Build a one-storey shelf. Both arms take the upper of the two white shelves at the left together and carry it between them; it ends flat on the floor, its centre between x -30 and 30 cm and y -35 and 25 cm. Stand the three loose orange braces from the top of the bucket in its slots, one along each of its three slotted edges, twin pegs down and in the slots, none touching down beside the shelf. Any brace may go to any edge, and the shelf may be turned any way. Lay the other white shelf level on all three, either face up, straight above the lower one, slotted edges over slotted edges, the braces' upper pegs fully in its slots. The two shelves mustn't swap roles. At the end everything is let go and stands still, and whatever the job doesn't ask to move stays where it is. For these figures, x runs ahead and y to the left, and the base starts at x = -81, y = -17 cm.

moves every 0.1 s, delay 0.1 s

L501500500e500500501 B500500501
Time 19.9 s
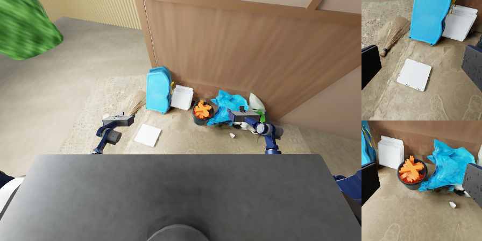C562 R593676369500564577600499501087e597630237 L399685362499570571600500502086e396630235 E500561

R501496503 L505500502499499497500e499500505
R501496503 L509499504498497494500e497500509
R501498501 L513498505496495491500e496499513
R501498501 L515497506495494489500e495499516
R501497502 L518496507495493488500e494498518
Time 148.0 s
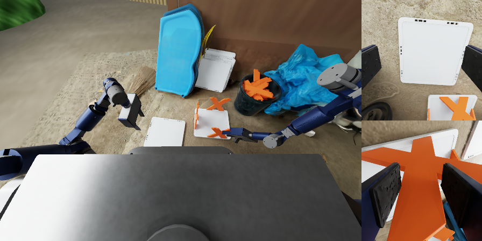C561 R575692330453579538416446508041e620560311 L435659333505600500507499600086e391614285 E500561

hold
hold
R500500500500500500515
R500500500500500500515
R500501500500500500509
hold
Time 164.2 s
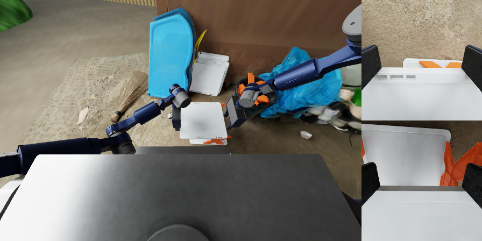C562 R576672337500600500501500400087e599531311 L496673335501600499499501600086e443602288 E500561

R496500501 L504500500 B510484492
R496500500 L503500500 B510484492
R496500500 L504499500 B510485491
R496500500 L503499500 B510485491
R495500501 L503500500 B511485491
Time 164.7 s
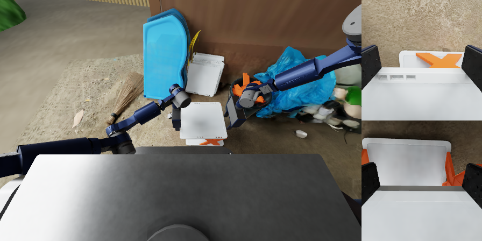C562 R582674341500600500501500400087e604533315 L501674339501600499499501600086e449603291 E500561

R495500501 L504500500 B511484491
R496501500 L504500500 B511484492
R496500500 L503499500 B510484492
R496500501 L504499500 B510484492
R496500500 L504500500 B507489494
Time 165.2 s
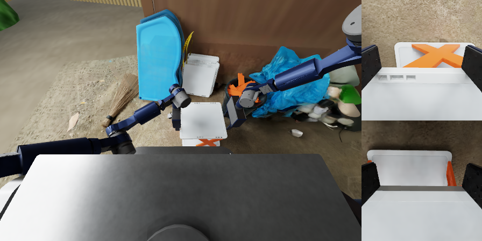C562 R576676335500600500500500400087e599535309 L496677334501600499500501600086e443606287 E500561

R496500500 L503500500 B505493496
R495500501 L503499500
R496500501 L504499500
R496500500 L504500500
R495500500 L503500500
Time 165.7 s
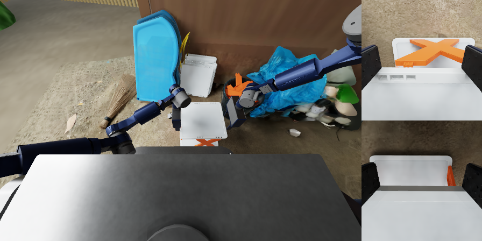C561 R576672339500600500500500400087e598531313 L495673338501600499500501600086e442602291 E500561

R496500501 L503499500
R496500500 L504499500
R496500500 L504500500
R496500501 L503500500
R496500501 L504499500
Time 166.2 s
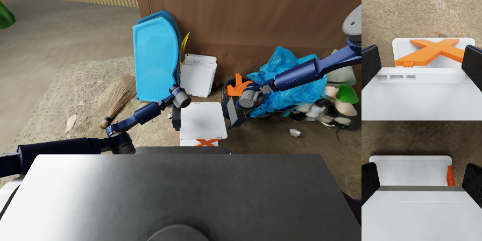C561 R576672339500600500500500400087e598531313 L495673338501600499500501600086e443602291 E500561

R496500500 L504499500
R495501500 L503500500
R495501500 L503500500
R496500501 L504499500
R497502502 L505501501
R498505503 L505503502500499499500
R498506504 L506504503
R498506504500500502500 L506504503
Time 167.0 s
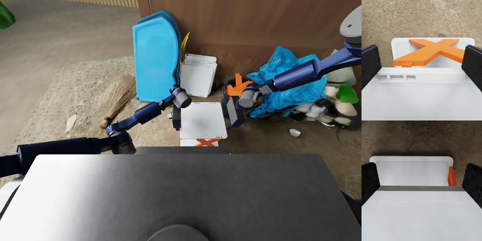C561 R576674340500600500500500400087e599533313 L496674339501600499499501600086e443602291 E500561

R497504502 L505503501
R496503500 L504502500
R496503500 L504502500e506501495
R496503501 L504502500e507501495
R496502501 L504501500
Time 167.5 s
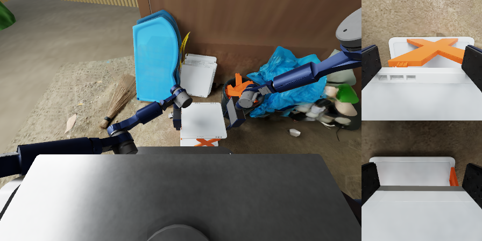C561 R577676341499600500500500400087e600535314 L496675340501600499500501600086e445601291 E500561

R496501500 L503500500
R495500500 L504500500
R495500500 L504500500
R496500500 L504499500
R496500500 L504499500
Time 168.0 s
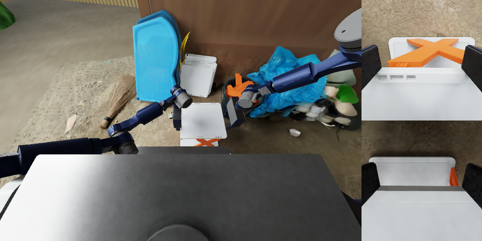C561 R577676341499600500500500400087e600535314 L496676340501600499500501600086e445601290 E500561

R496500500 L503499500
R496500501 L503499500
R496500501 L504500500
R495500500 L504500500
R495500500 L504499500
R496500501 L503500500
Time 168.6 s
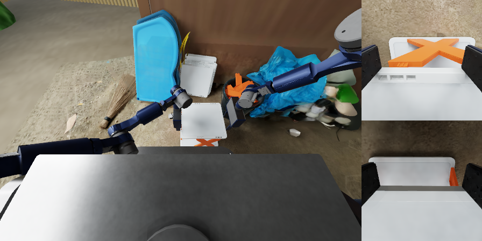C561 R577676341499600500500500400087e600535314 L496676339501600499500501600086e445601290 E500561

R496500501 L503500500
R495500500 L504499500
R496500500 L504499500
R496500501 L504500500
R496500501 L503500500
R495501500 L503500500
R495502500 L503501500
R495503500 L503503500
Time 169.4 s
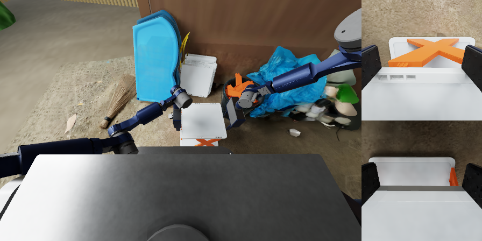C561 R577676341499600500500500400087e600535314 L496676339501600499500501600086e445601290 E500561

R495504500 L504503500
R496503500 L504502500
R496503501 L504502500
R496502501 L504501500
R496500500 L504500500
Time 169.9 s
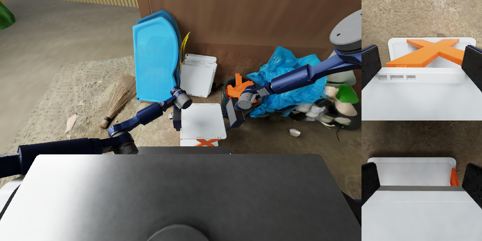C561 R577678341499600500500500400087e599537314 L496677340501600499500501600086e445601290 E500561

R495500500 L503500501
R495500500 L503499501
R496500501 L504499500
R496500501 L504500500
R495500500 L504500500
R496500500 L504499500
R496500500 L504499500
R495500500 L504499500
R495500501 L503499500
R496500501 L503500500
R496500500 L504500500
R496500500 L504499500
R495500500 L504499500
R495500501 L504500500
R496498500 L504497500
R496495500 L504494500
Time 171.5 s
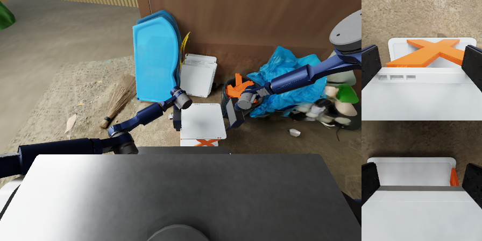C561 R577678341499600500500500400087e600537314 L496678339501600499500501600086e445601290 E500561

R496498500 L503498500
R496502500 L503502500
R495503500 L504503500
R495503501 L504502500
R496502501 L503501500
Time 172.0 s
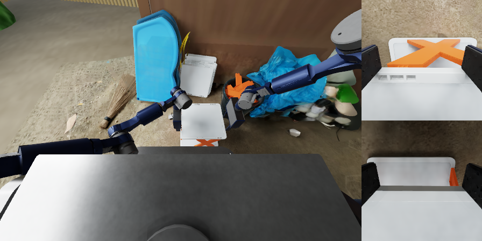C561 R577678340499600500500500400087e600537314 L496678339501600499500501600086e445602290 E500561

R496500501 L504500500
R496500501 L504499500
R496500501 L504499500
R495500500 L504500500
R495500500 L503500500
R496500500 L503499500
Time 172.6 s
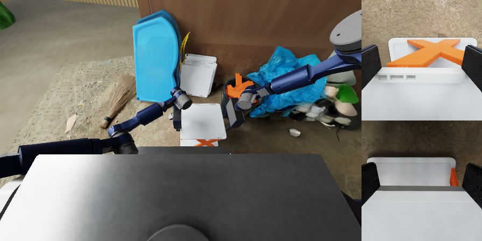C561 R577678340499600500500500400087e600537314 L496678339501600499500501600086e445601290 E500561

R496500500 L504499500
R495500501 L504500500
R495500501 L503500500
R496500500 L504500500
R496500500 L504500500
R496500501 L504499500
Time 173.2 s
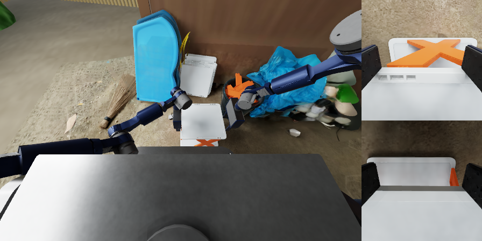C561 R577678340499600500500500400087e600537314 L496678339501600499500501600086e445601290 E500561

R496500501 L504499500
R496500501 L504499500
R495500500 L503500500
R495497501 L503497500
R496494501 L504493501
R496498501 L504497501
R496502501 L504501500
R496503500 L504502500
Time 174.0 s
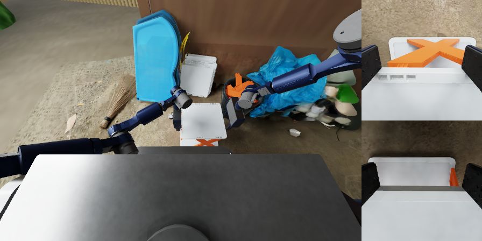C561 R577677341499600500500500400087e600536314 L496677339501600499499501600086e445601290 E500561

R495503500 L503503500
R495501501 L503501500
R496500501 L504500500
R496500500 L504500500
R495500500 L504499500
R496500500 L504499500
R496500501 L503500500
R495500501 L503500500
R495500500 L504499500
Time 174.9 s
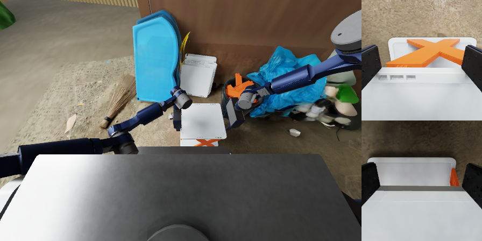C561 R577678341499600500500500400087e600537314 L496678339501600499500501600086e445601290 E500561

R496500500 L504499500
R496500501 L503500500
R495500500 L503500500
R496500500 L504500500
R496500500 L504499500
R496500500 L504499500
R496500500 L504500500
R495500501 L504500500
R495501501 L503499500
R496500500 L503499500
R496500500 L504500500
R496500500 L504500500
R496500500 L504499500
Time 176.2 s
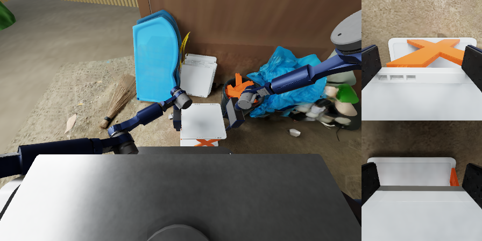C561 R577678341499600500500500400087e600537314 L496678339501600499500501600086e445601290 E500561

R496500501 L504499500
R496501500 L503500500
R495502500 L503501500
R495502501 L504502500
R496502501 L504502500
R496502500 L503501500
R496502500 L504501500
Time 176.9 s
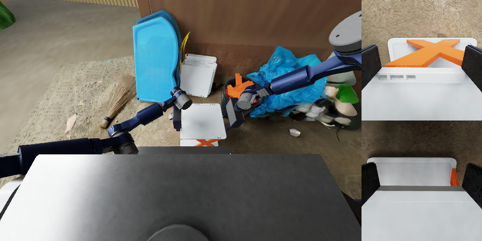C561 R577679341499600500500500400087e600538314 L496678339501600499500501600086e445601290 E500561

R496502500 L504502501
R495502501 L504502501
R495502501 L504501500
R496502500 L504501500e505501496
R496502500 L504502500e505501496
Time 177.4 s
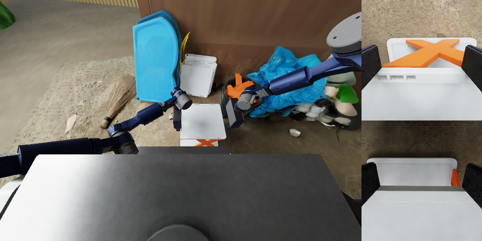C561 R577680341499600500500500400087e600539314 L496679340501600499500501600086e445601290 E500561

R495502500 L504502500
R495502500 L504502499
R495501500 L504501499
R495500501 L503500500
R496500501 L503500500
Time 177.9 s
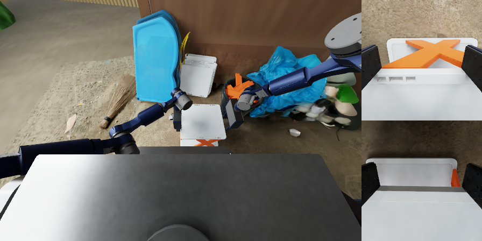C561 R577680341499600500500500400087e600539314 L496680340501600499500501600086e446601289 E500561

R496500500 L504500500
R495500500 L504499500
R495500500 L504499500
R496500500 L504500500
R496500500 L503500500
R495500501 L503499501
R496500501 L504499501
R496500500 L504500500
R496500500 L504500500
R496501500 L504499500
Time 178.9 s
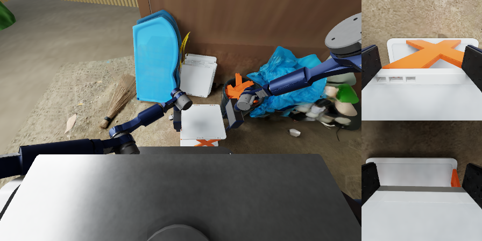C561 R577680341499600500500500400087e600539314 L496680339501600499499501600086e446602289 E500561

R495499500 L504497500
R495496501 L503496500
R496495500 L503495500
R496494500 L504494500
R495493500 L504493500
R495492501 L503492500
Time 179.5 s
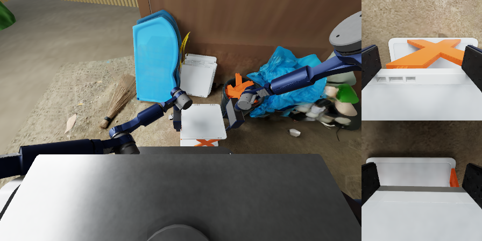C561 R577678340499600500500500400087e600537314 L496678339501600499500501600086e446602289 E500561

R496492501 L503490500
R496491500 L504490500
R496494500 L504495500
R496498501 L503498501
R496500500 L503499500
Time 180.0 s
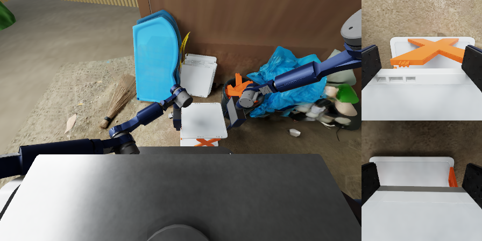C561 R577675340499600500500500400087e601534313 L496674339501600499499501600086e446601289 E500561

R496500500 L504500500
R495500501 L504500500
R496500500 L503499500
R496500500 L503499500
R495500501 L504500500
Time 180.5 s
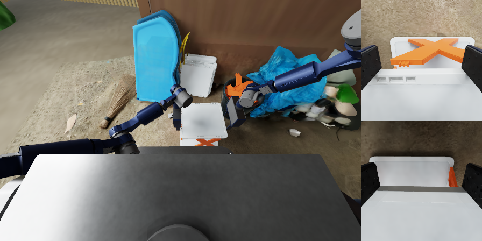C561 R577675340499600500500500400087e601534313 L496674339501600499500501600086e446601289 E500561

R496500500 L504500500
R496500500 L503499500
R495500501 L503499500
R496500500 L504500500
R496500500 L504500500
